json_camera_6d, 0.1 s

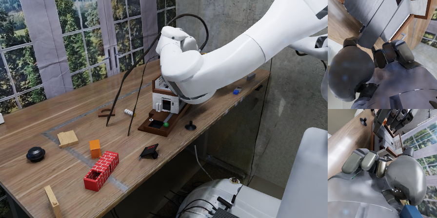R 179 -178 1167, -71 26 -65, 16 -84 -51, 67, tips -78 -122 231, -77 -202 231, -38 -144 129, -10 -143 128, 2 -156 117. L 141 -75 1074, -26 81 53, 38 -42 82, 48, tips -69 135 224, -69 196 225, -30 148 125, -9 148 127, 6 160 114. Camera 550, 0 -88 -48
{"right": {"position": [0.179, -0.178, 1.167], "rotation": [0.682, 0.470, -0.560, 0.163, -0.845, -0.510], "gripper": 0.067, "thumb": [-0.078, -0.122, 0.231], "index": [-0.077, -0.202, 0.231], "middle": [-0.038, -0.144, 0.129], "ring": [-0.010, -0.143, 0.128], "little": [0.002, -0.156, 0.117]}, "left": {"position": [0.141, -0.075, 1.074], "rotation": [-0.890, -0.411, 0.196, 0.377, -0.424, 0.824], "gripper": 0.048, "thumb": [-0.069, 0.135, 0.224], "index": [-0.069, 0.196, 0.225], "middle": [-0.030, 0.148, 0.125], "ring": [-0.009, 0.148, 0.127], "little": [0.006, 0.160, 0.114]}}

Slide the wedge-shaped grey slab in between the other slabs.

{"right": {"position": [0.179, -0.177, 1.167], "rotation": [0.682, 0.470, -0.560, 0.163, -0.844, -0.511], "gripper": 0.068, "thumb": [-0.078, -0.122, 0.231], "index": [-0.077, -0.202, 0.231], "middle": [-0.038, -0.144, 0.129], "ring": [-0.010, -0.143, 0.128], "little": [0.002, -0.156, 0.117]}, "left": {"position": [0.136, -0.075, 1.076], "rotation": [-0.889, -0.412, 0.197, 0.378, -0.423, 0.824], "gripper": 0.034, "thumb": [-0.069, 0.135, 0.224], "index": [-0.069, 0.196, 0.225], "middle": [-0.030, 0.148, 0.125], "ring": [-0.009, 0.148, 0.127], "little": [0.006, 0.160, 0.114]}}
